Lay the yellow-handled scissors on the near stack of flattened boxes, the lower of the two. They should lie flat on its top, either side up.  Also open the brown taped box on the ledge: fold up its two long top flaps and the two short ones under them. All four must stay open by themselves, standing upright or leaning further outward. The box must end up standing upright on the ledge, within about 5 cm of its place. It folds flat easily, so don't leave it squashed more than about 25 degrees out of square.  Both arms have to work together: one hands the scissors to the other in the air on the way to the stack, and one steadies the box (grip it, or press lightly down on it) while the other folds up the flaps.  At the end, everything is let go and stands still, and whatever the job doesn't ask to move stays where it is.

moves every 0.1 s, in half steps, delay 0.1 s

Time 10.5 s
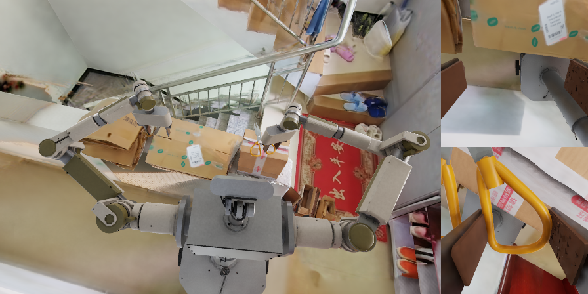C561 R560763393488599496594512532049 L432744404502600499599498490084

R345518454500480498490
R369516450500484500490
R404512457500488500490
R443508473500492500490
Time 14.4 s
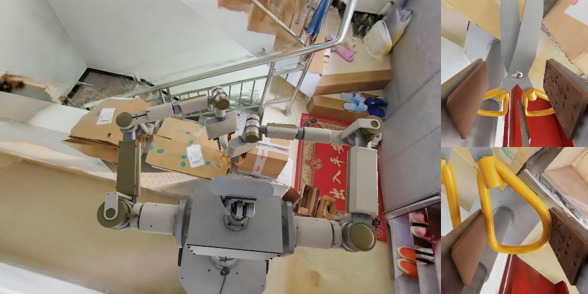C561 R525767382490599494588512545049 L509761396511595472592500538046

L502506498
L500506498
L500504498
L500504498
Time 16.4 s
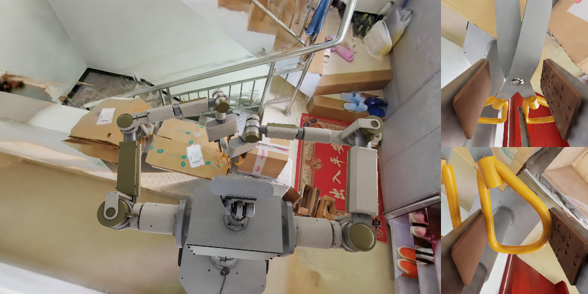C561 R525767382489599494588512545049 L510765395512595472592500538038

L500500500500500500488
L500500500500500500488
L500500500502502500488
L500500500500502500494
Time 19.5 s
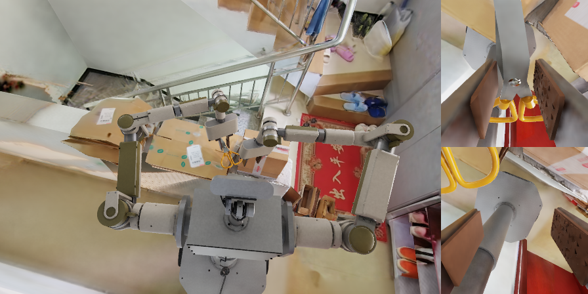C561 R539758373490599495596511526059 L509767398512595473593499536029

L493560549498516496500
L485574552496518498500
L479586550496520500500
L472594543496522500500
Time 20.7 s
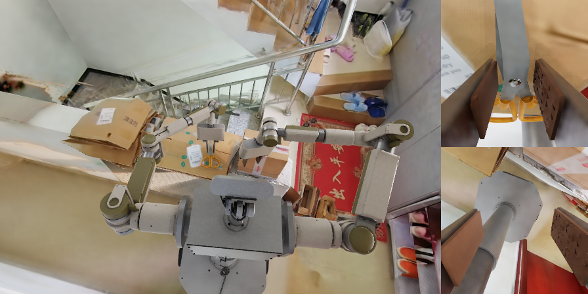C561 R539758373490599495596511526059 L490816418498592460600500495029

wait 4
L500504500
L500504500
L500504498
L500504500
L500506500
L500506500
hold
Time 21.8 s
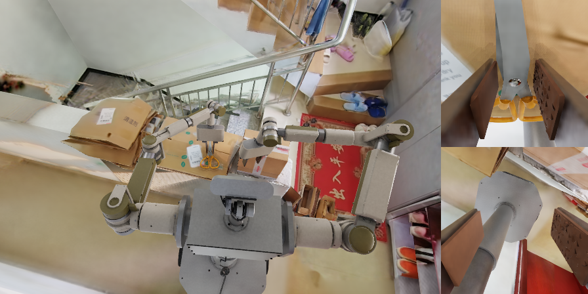C561 R539758373490599495596511526059 L490817418498592460600500495029

L500504500
L500504500
L500504500
L500504500
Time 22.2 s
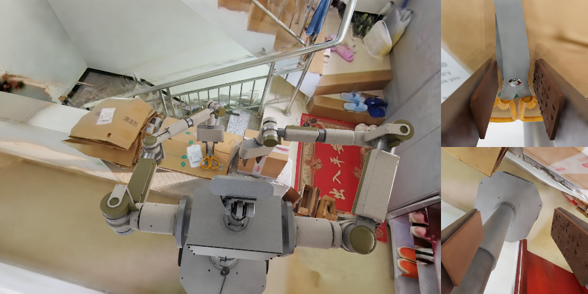C561 R539758373490599495596511526059 L490818418498592460600500495029

L500504500
L500506500
L500504498
L500504498
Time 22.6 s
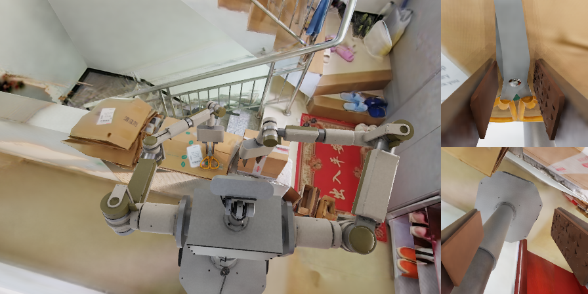C561 R539758373490599495596511526059 L490819418498592460600500495029

L500504500
L500504500
L500506500
L500506500
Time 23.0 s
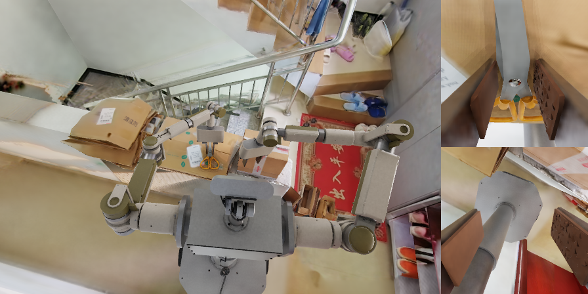C561 R539758373490599495596511526059 L490820417498592460600500495029

L500500500
hold
hold
L500498500
L498496500
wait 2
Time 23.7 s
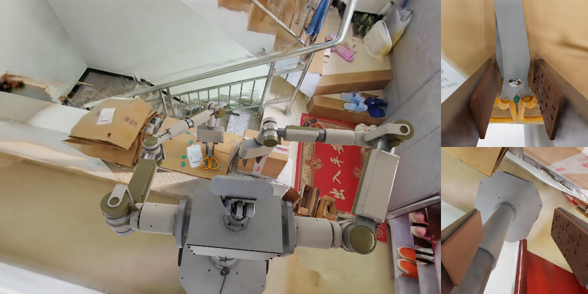C561 R539758373490599495596511526059 L490820417497592460600500495029

L500498500500500500523
L500498500500500500523
L500492498500500500507
L500486500
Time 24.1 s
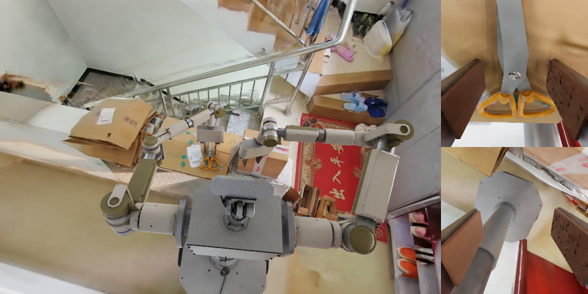C561 R539758373490599495596511526059 L490819417498592460600500494051

L500458502
L500432500
L500458502
L500490502
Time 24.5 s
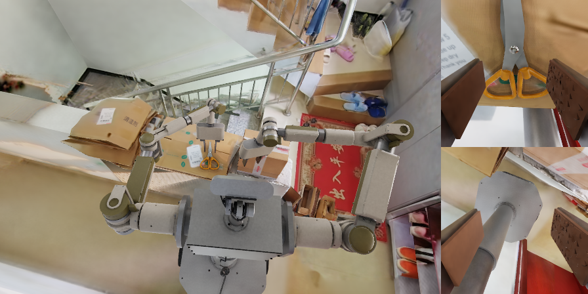C561 R539758373490599495596511526059 L490811417498592460600500494051

hold
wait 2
R500500502498504500500
R501500510498510500500
R500502518498518500500
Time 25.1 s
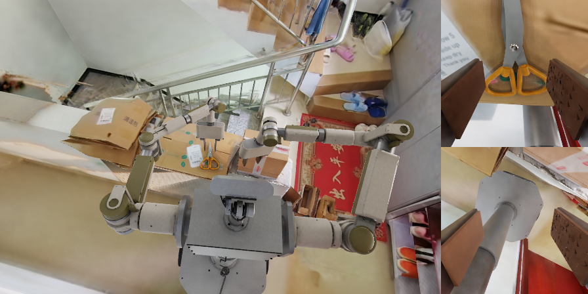C561 R539758373490599494596511524059 L490810417498592460600500494051

R498502526498528498500
R499502534498534498500
R500504540496542498500
R502506544494548497500
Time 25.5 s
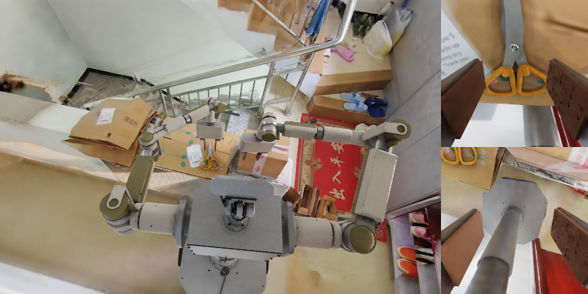C561 R539758380490599495599510501059 L490810417498592460600500494051

R504508548494552497500
R507508552496556496500
R509510551496560496500
R511514553494564497500
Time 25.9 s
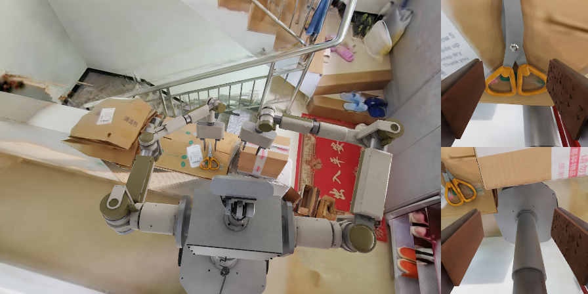C561 R540760391490599495591507459059 L490810417498592460600500494051

R513516555491564495500
R515516553493564495500
R517518549493564495500
R520520546493564495500
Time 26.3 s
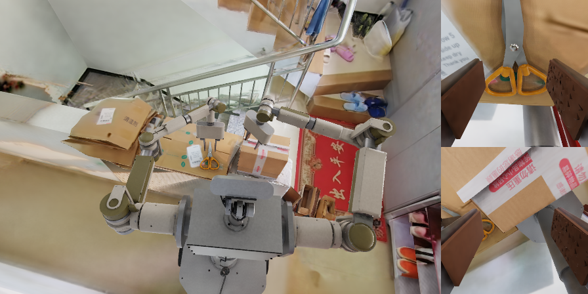C561 R543763403492600495560501420059 L490810417498592460600500494051

R522520546493562493500
R522520540493558493500
R519520534495554494500
R521518530495548494500
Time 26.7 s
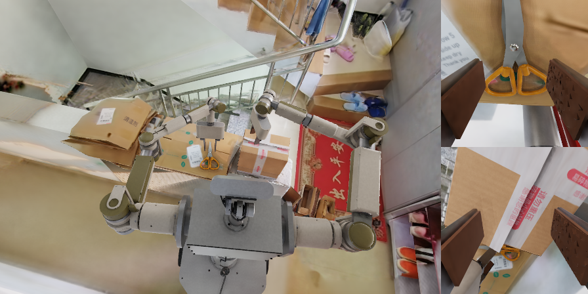C561 R548767413495600493516494401059 L490810417498592460600500494051

R521516526495542494500
R516516523495538494500
R514514517498530496500
R509510511498522498500
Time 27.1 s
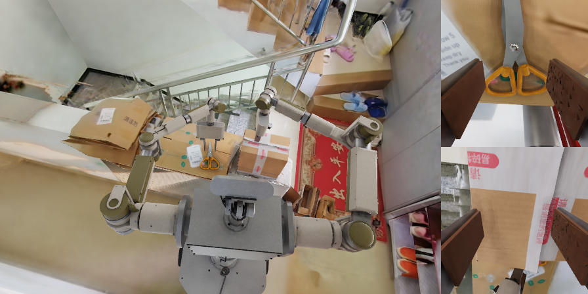C561 R552770419497600492485491402059 L490810417498592460600500494051

R507506507498512498500
hold
hold
hold
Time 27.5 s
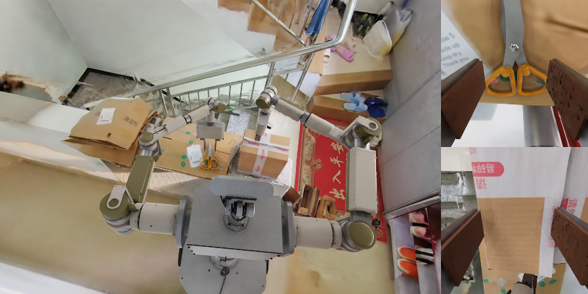C561 R554772420497600491477491403059 L490810417498592460600500494051

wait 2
L520476494502498484460
L539450486505498469460
L537442487505498465471
L535444487505498465484
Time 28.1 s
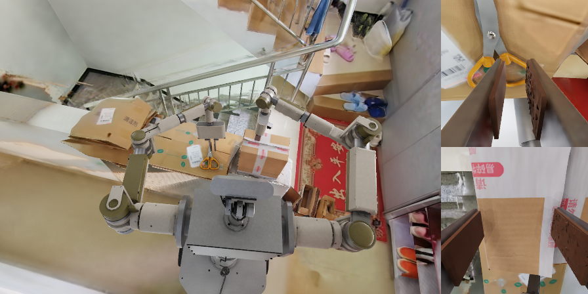C561 R554772420497600491477491403059 L496804415512592462599485495008

L535444487505496465500
L537444487505496465500
L537444487507498465500
L537444487507498465500
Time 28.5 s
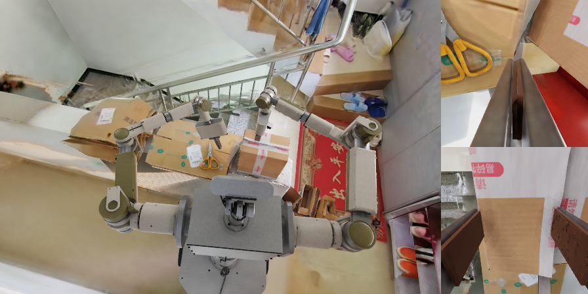C561 R554772420497600491477491403059 L506792412538586467591458496000

L535448487505498467500
L535450487505498465500
L543450486505498465500
L549448485505496465500
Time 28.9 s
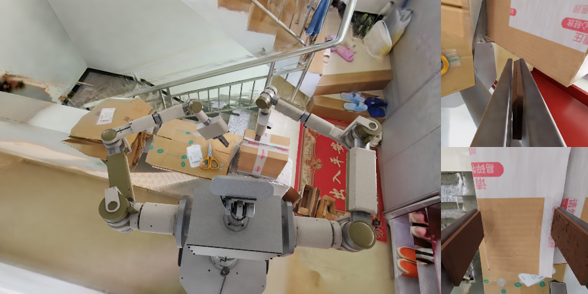C561 R554772420497600491477491403059 L516780409561574471576436495000

L551454485505498465500
L549460487505498465500
L528478493502498482500
L504498498
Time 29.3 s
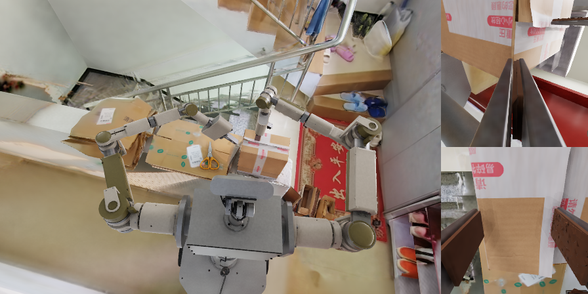C561 R554772420497600491477491403059 L527769406578558475558419493000

hold
hold
L508500497500500496500
L527502489500502484500
L543506486504502474500
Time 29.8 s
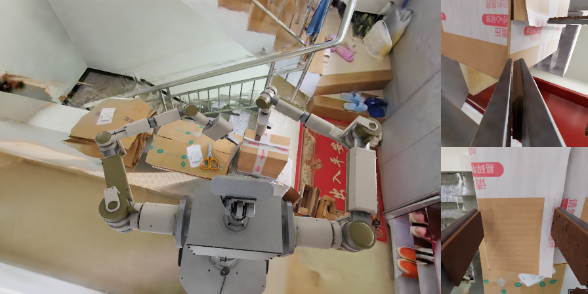C561 R554772420497600491477491403059 L528769406580555475555417493000

L547510486503498472500
L541510488502496476500
L526508494501496486500
L510504497
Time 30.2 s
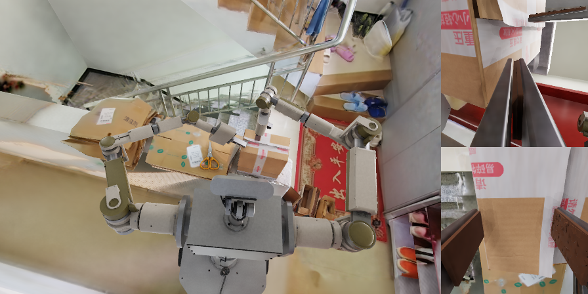C561 R554772420497600491477491403059 L537771404589539478538408491000

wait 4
L500502500
L500504500
L500504500
L500506500
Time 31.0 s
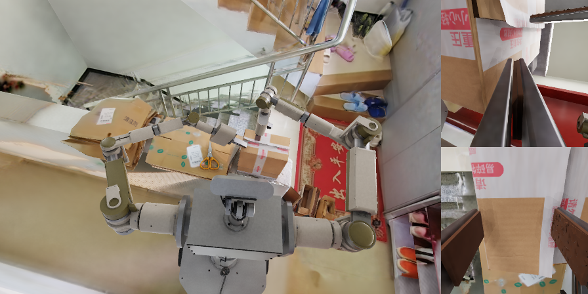C561 R554772420497600491477491403059 L538771403590538478537408491000

L500506500
L500506500
L500504500
L500504500
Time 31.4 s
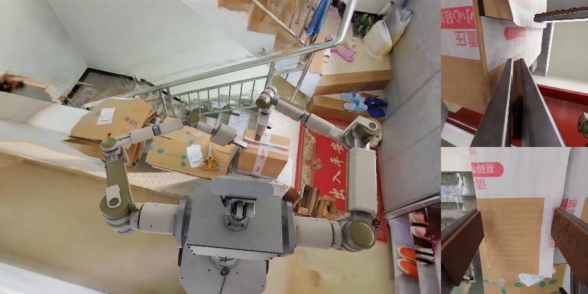C561 R554772420497600491477491403059 L538773403590538478537408491000

L500504500
L500506500
L500506500
L500504500
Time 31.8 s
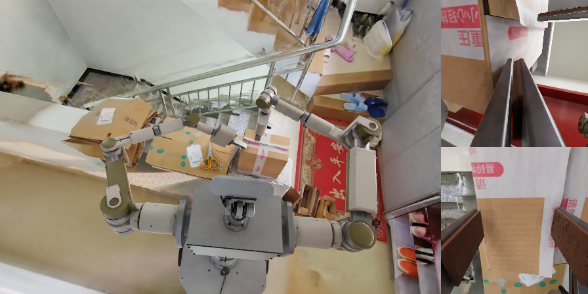C561 R554772420497600491477491403059 L538773403590538478537408491000

L500504500
L500506500
L500506502
L500504500
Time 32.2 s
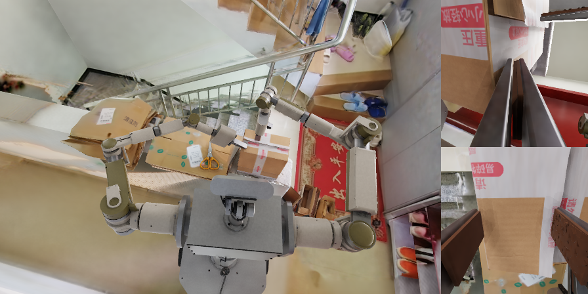C561 R554772420497600491477491403059 L538774403590538478537407492000

L500500500
hold
hold
hold
R500502500500500500525
